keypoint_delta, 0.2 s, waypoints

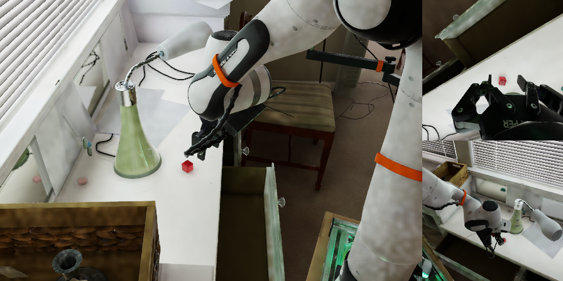R -7 688 832, -12 99 6, -58 -2 -82, 64. Camera 785, 0 62 79, 100 0 0

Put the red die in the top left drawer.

R461504516514499495503501504
